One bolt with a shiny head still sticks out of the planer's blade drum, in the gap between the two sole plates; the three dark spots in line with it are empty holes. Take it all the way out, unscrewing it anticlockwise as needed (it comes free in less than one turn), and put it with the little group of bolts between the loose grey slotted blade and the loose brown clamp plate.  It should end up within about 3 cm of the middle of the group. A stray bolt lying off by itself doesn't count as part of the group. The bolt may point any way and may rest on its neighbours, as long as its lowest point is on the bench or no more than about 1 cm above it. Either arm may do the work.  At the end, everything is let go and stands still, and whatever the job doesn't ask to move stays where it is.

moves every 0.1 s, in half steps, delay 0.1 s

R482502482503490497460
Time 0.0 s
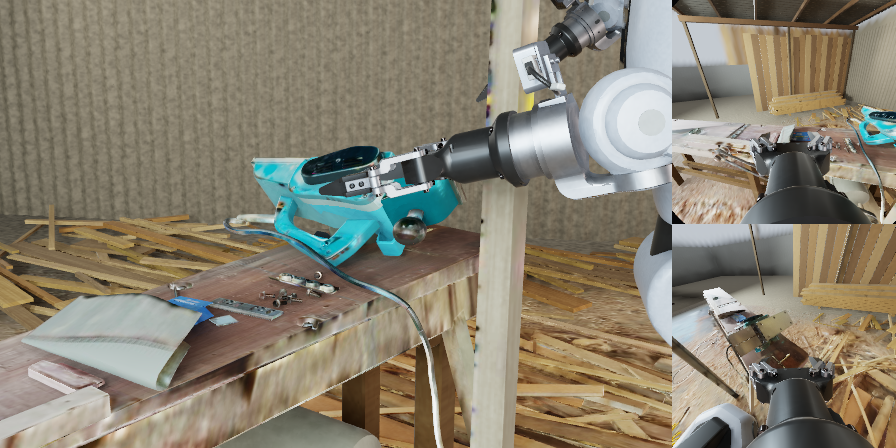C515 R564558665422559481479504598090e700525642 L500553481413528540543504590090e651564443

R463504464504482495460
R438510435505468491460e449440591
R421514417508458488460e421424616
R416520412512454483471
R414518417512456483483
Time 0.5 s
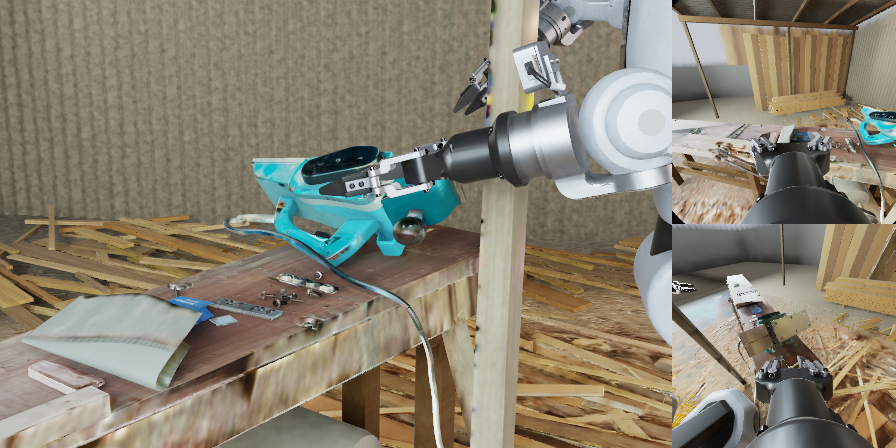C515 R548561648436568464452501588025e683515661 L500553481413528540543504590090e651564443

R416520418512454481495
R418526419513454479500
R422534422514456475500
R429540426515456471500
R449542449515466471500
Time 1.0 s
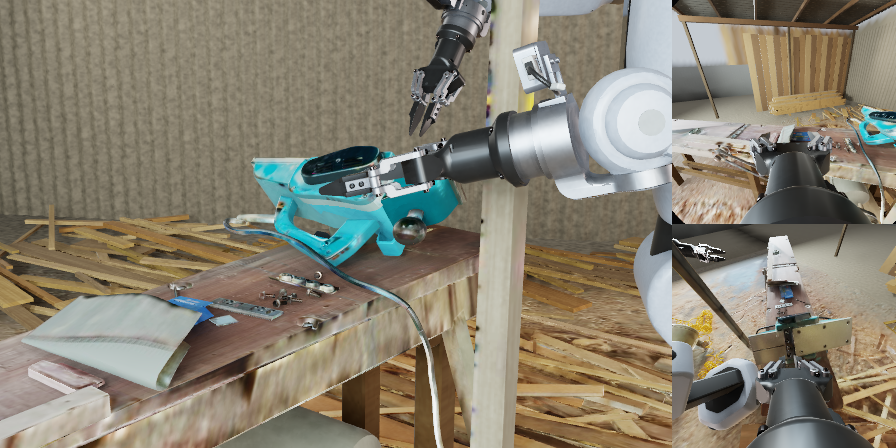C515 R530567628466581453423505564021e647506681 L500553481413528540543504590090e651564443

R468542469514476475500
R483534486510486480500
R494524494509494486500
R498512501504498493500
R500504500
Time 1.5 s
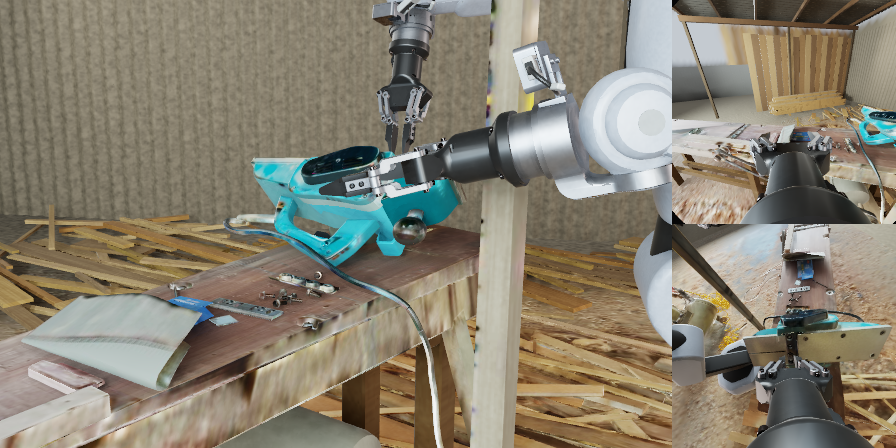C515 R524576621489590458415514551021e618501683 L500553481413528540543504590090e651564443

hold
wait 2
R499504498
R497506497
R495508496
R495508496
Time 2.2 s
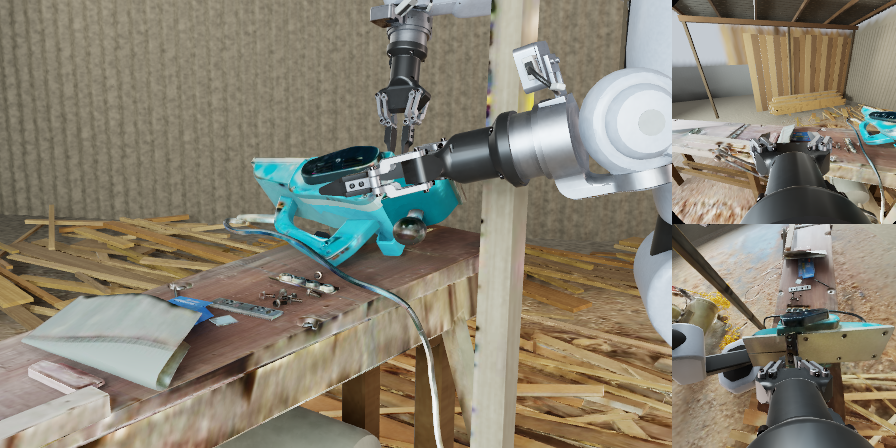C515 R524576621489590458415514551021e617501683 L500553481413528540543504590090e651564443

R497508497e494484498
R499510498e496482499
R499508502
R500508500
R498504499
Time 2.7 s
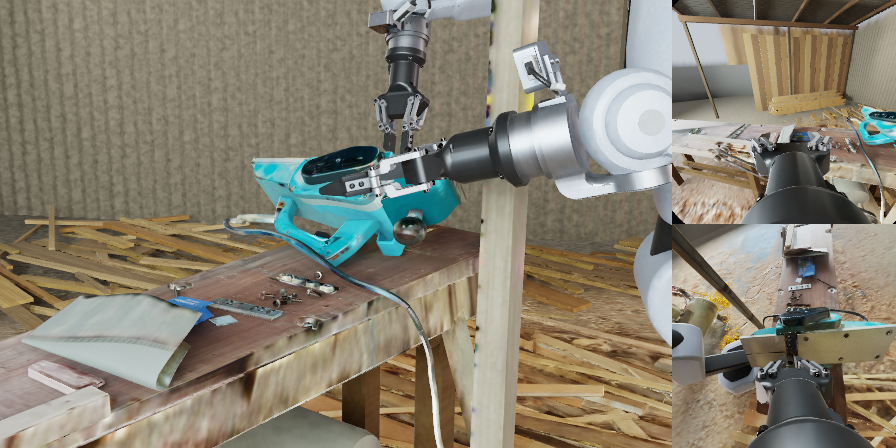C515 R523579621490590458415514551021e616499682 L500553481413528540543504590090e651564443

R501506498
R501510498e497484497
R501512496e497482497
R500510500
R501504498
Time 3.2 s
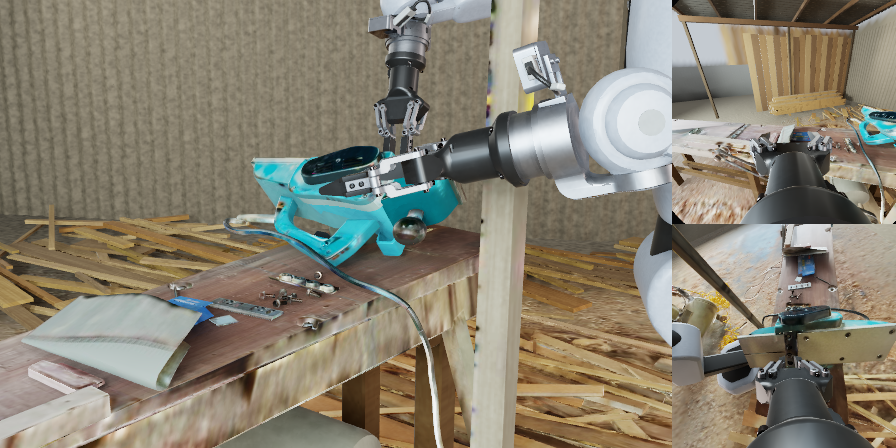C515 R523581620490590458415514551021e615497682 L500553481413528540543504590090e651564443

R501504498
R501508496
R501510496e497484497
R501510496e495482496
R500506500
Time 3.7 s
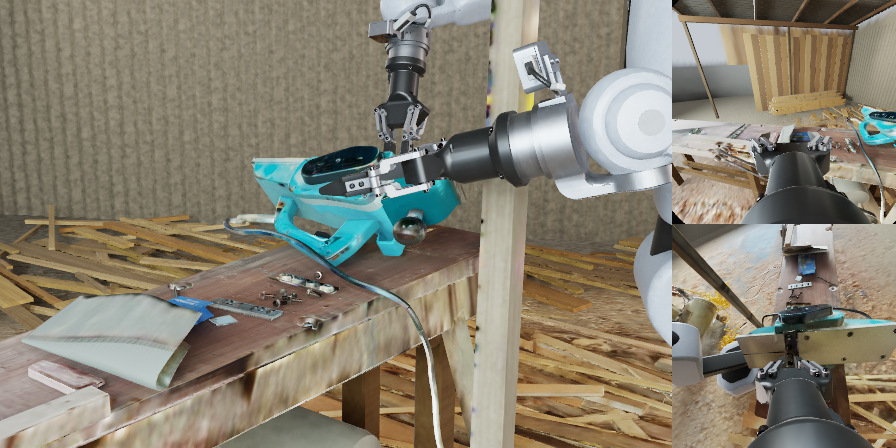C515 R523583620490590458415514551021e615496682 L500553481413528540543504590090e651564443

R501506498
R501506498
R501506496
R501508496e495482496
R501506496e493478496
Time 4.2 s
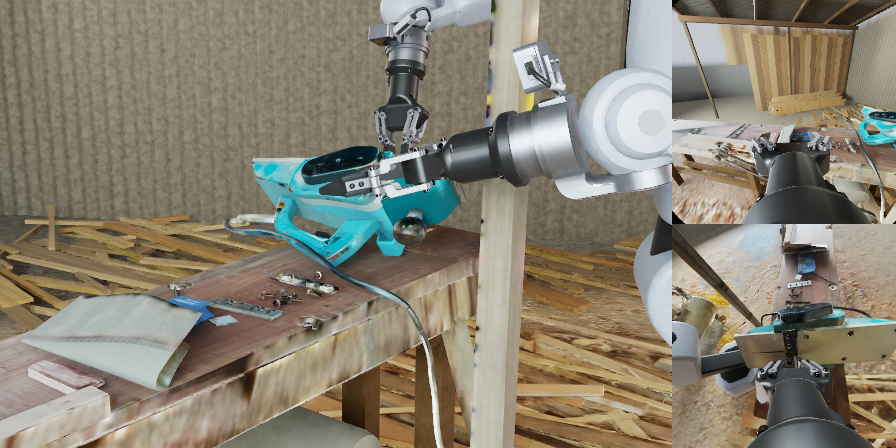C515 R523584620489590458415514551021e614495682 L500553481413528540543504590090e651564443

R502506501
R501506498
R501506496
R500500500
hold
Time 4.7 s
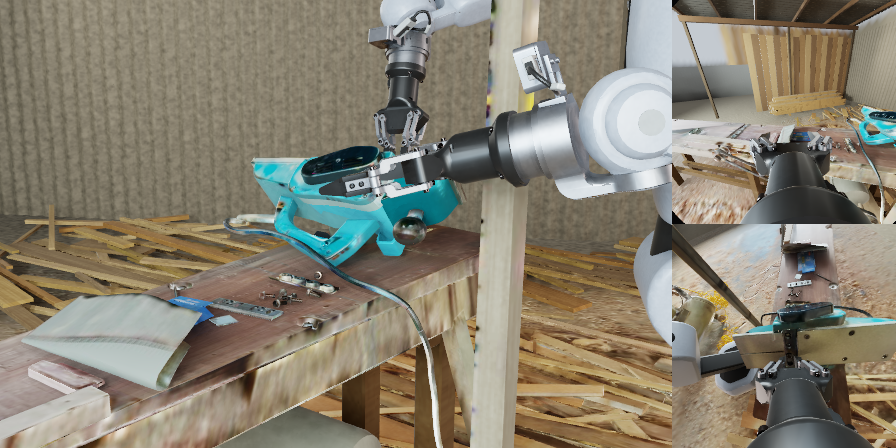C515 R523585620489590458415514551020e613492681 L500553481413528540543504590090e651564443

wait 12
R501500498
R501498496
R501498496500500500480
R501498496500500500480
R501498498500500500488
R501498498500500500490
R501498498500500500490
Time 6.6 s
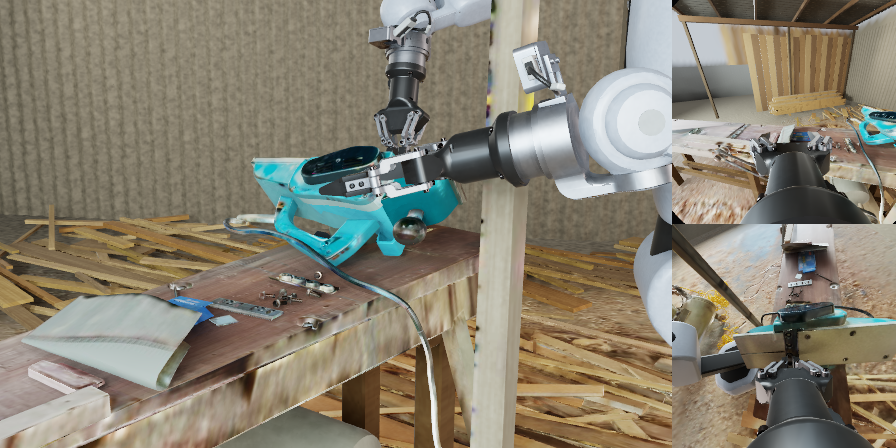C515 R523585620489590458415514551011e614492681 L500553481413528540543504590090e651564443

R501498498500500500490
R500498500503494509490
R500498500505486516490
R501498498511476526490e529492502
R500498500515468534490e539496503
R502498499515466538490
R502498499514468538490
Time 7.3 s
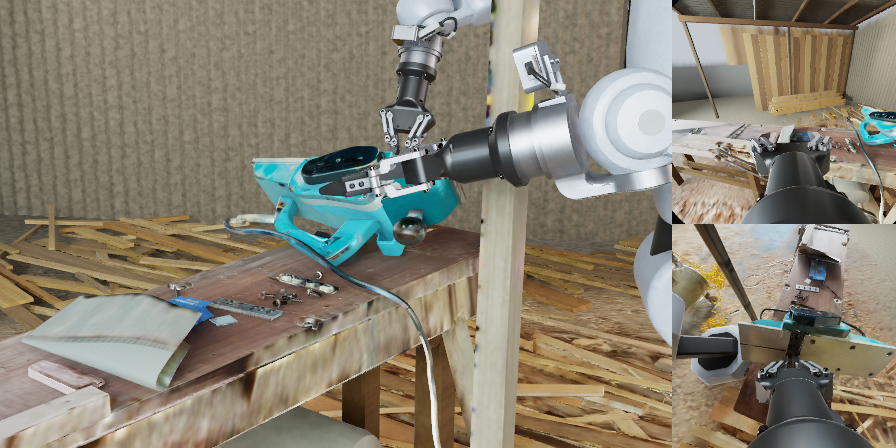C515 R524585620478590464406490533011e620492682 L500553481413528540543504590090e651564443

R502498499514468536490
R502498499516468536490
R502496499516466536490
R503496497514466536490
R503498497514468538490
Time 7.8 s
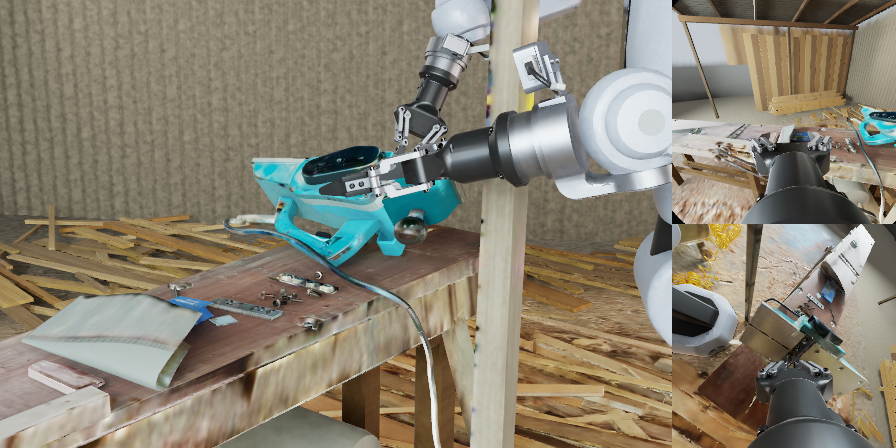C515 R525585620456584467412452495011e635499683 L500553481413528540543504590090e651564443

R503498497514468538490
R503498497514468536490
R503498497514466536490
R503498497510472530490
R503498497508480523490
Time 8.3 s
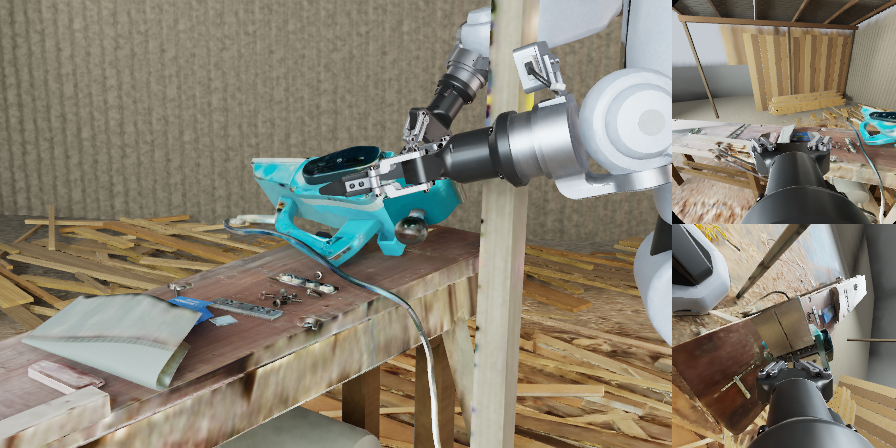C515 R525586621441572462438430464011e647507682 L500553481413528540543504590090e651564443

R503498497503488511490
R503498497
R504496501
R503492503
R506490508
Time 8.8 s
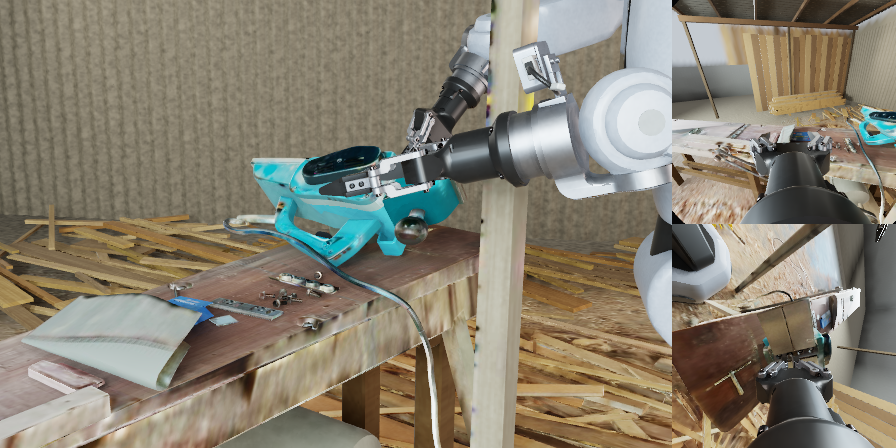C515 R526585621440569461444428460011e651509681 L500553481413528540543504590090e651564443

R505488510
R502486515
R501484517
R500488515
R495494509
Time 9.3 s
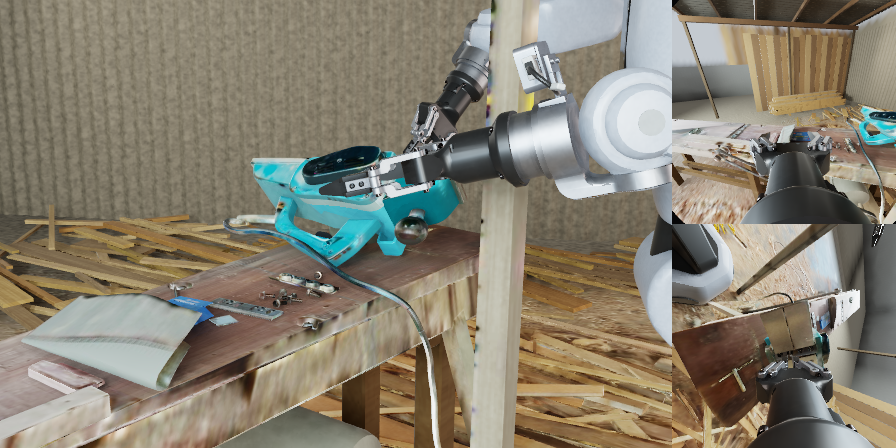C515 R528583623441569460444428459011e654511680 L500553481413528540543504590090e651564443

R496496505
R496498505
R496498505
R496496505
R496496505
R496498505
R496498505
R496498505
R496498505
R496498505
R497498503
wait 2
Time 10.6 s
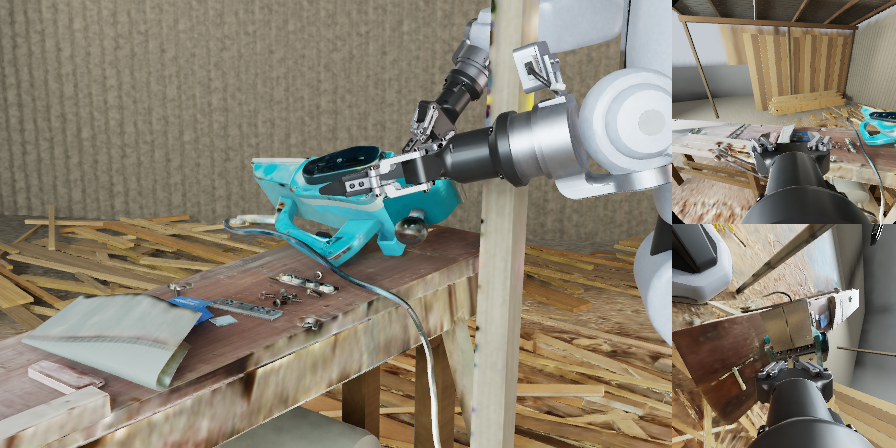C515 R527582624440569460444428460011e655512679 L500553481413528540543504590090e651564443

hold
R500476500492510498490
R500452500485520495490
R491424489473532494490
R486410479463542491490
R476418461463542491490
R470432447464542489490
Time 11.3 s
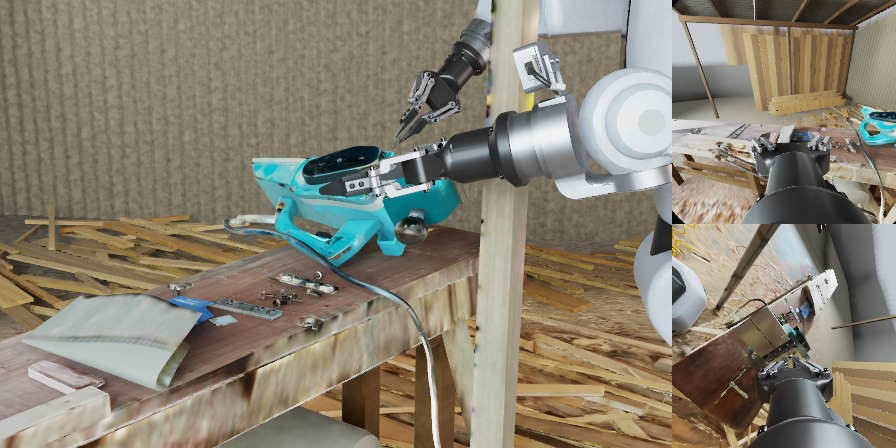C515 R524567622434565462432427495011e656513679 L500553481413528540543504590090e651564443

R460452427464540489490
R450464411464540489490
R446490396464540487490
R444506389466538488490
R447528386467536486490
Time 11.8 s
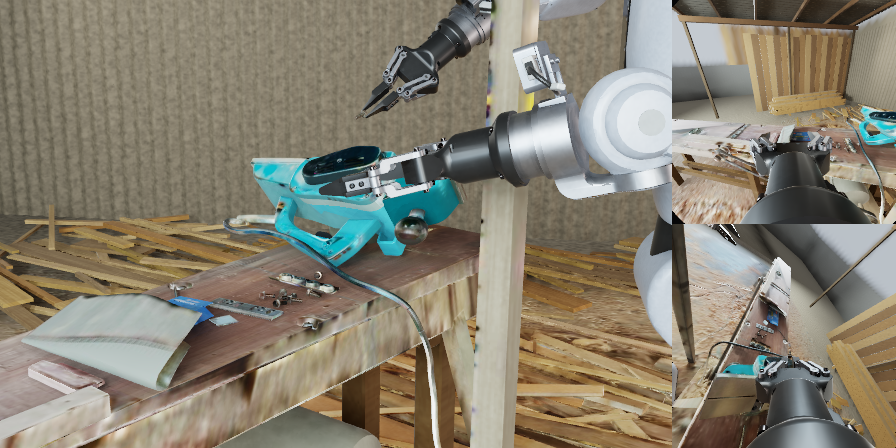C515 R507555599424558470436444553011e630499681 L500553481413528540543504590090e651564443

R445536387467536486490
R448554390467536486490
R451566395466538488490
R461588409468536488490
R471602418470534489490
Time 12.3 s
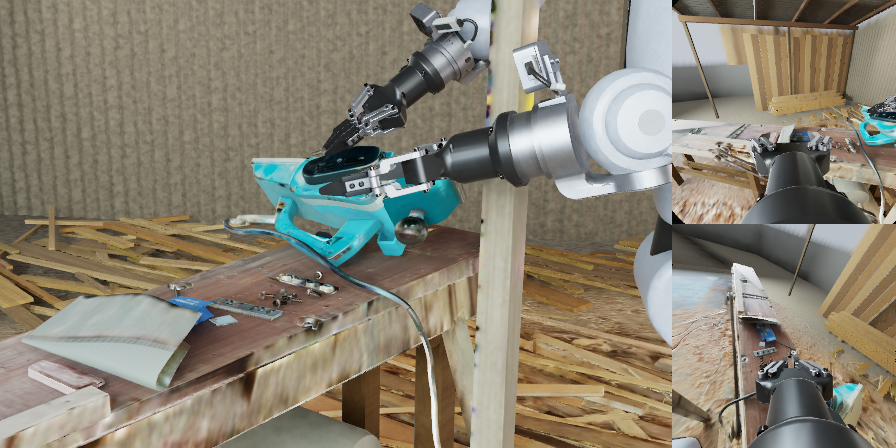C515 R492567573421558480458472586011e587495670 L500553481413528540543504590090e651564443

R478618435472532487490
R483622440474528490490
R475626453478524491490
R470628455481522492490
R466602475489516495490e450540437
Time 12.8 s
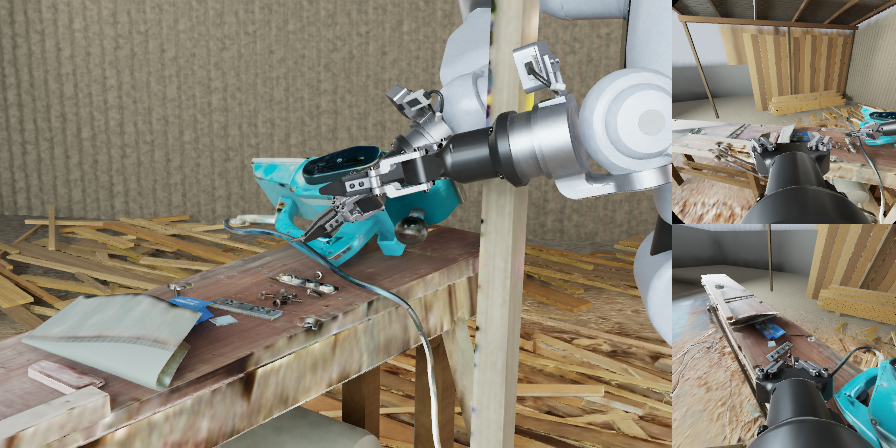C515 R486594560421560486478494597011e565513655 L500553481413528540543504590090e651564443

R470578482493508496490e460510446
R471546498
R481532500
R494518500e486490483
R501508498e488484486
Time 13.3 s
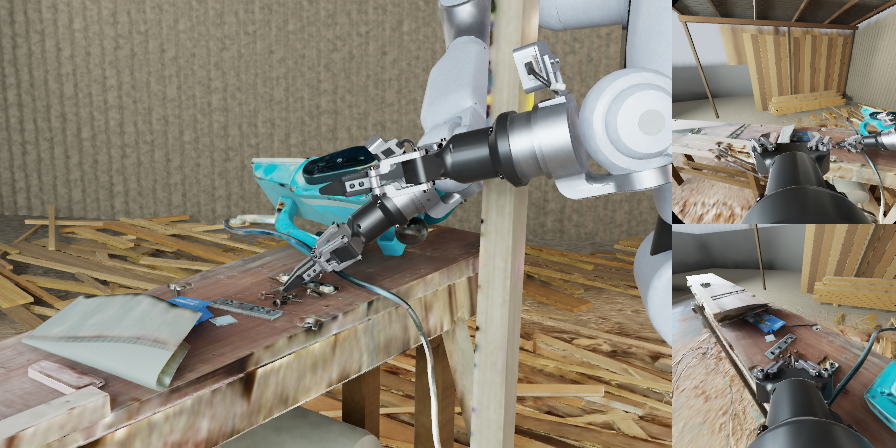C515 R479609557422561488484500599011e558519645 L500553481413528540543504590090e651564443

hold
hold
hold
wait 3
R494506498
R487512496
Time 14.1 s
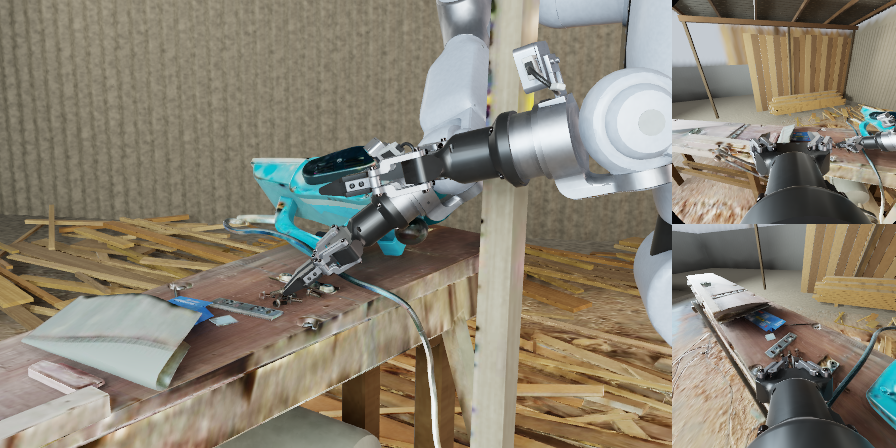C515 R479609557422561487483500599011e556517644 L500553481413528540543504590090e651564443

R490510497500502500514e488490484
R498506499500502500508e491488489
R500498500500498500505
hold
R499500504
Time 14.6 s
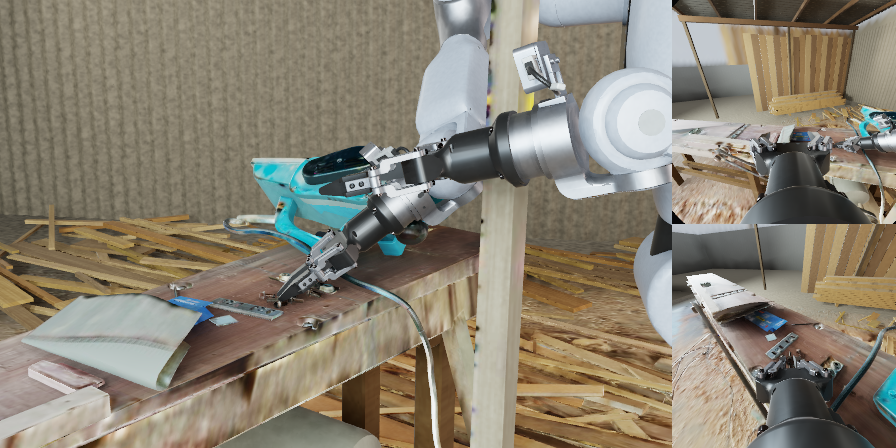C515 R478610556422561487484500599018e555516642 L500553481413528540543504590090e651564443

hold
R508490502
R511476504
R534450506e503454511
R552430508e511442520
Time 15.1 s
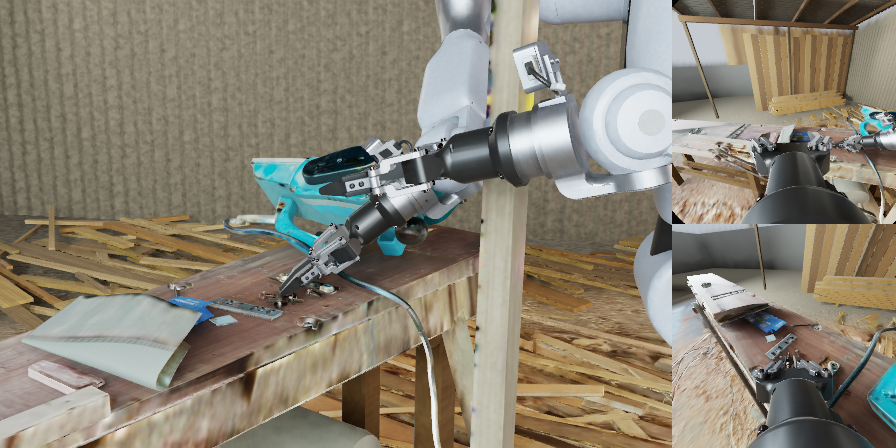C515 R480606558422561488484500599018e556512644 L500553481413528540543504590090e651564443

R570426509
R580432512
R565450505
R546466501
R522484503
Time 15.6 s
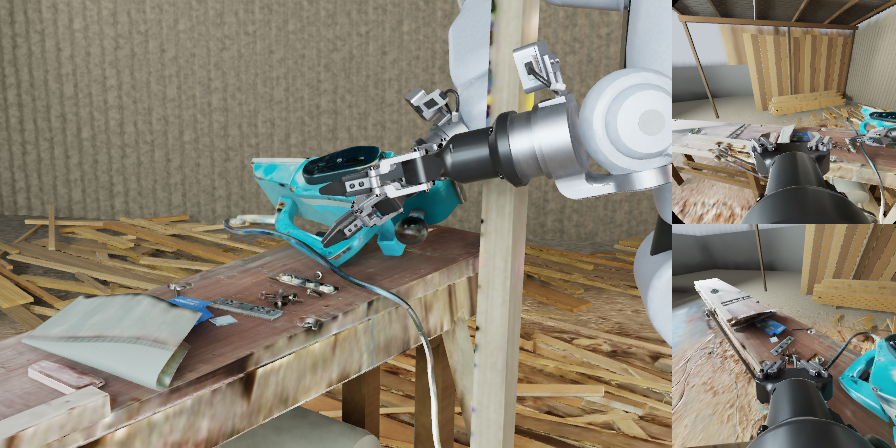C515 R494591560422561487484500599018e560502650 L500553481413528540543504590090e651564443

R508494500
hold
hold
hold
hold
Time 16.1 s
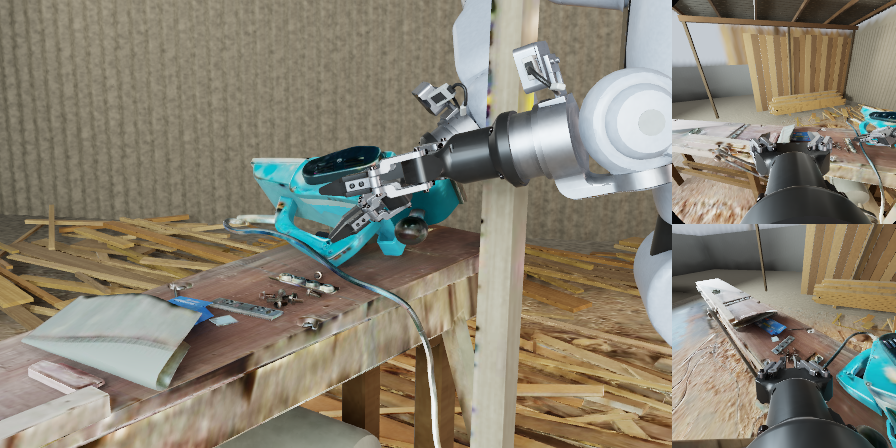C515 R496590560422561487483500599018e560501650 L500553481413528540543504590090e651564443

hold
hold
hold
hold
hold
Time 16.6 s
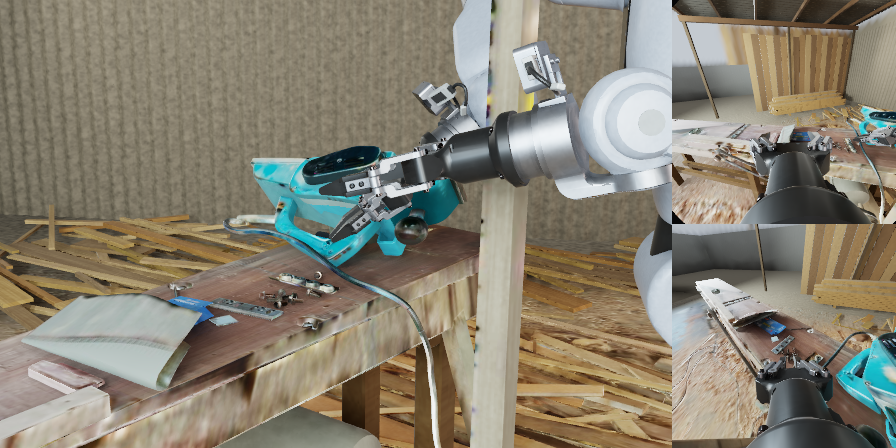C515 R496590560422561487483500599018e561501651 L500553481413528540543504590090e651564443

hold
hold
hold
hold
hold
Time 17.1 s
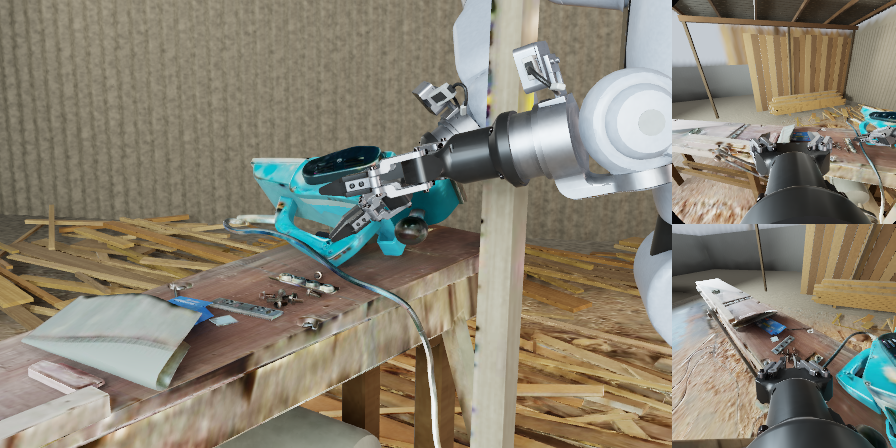C515 R496590560422561487483500599018e561501651 L500553481413528540543504590090e651564443

done
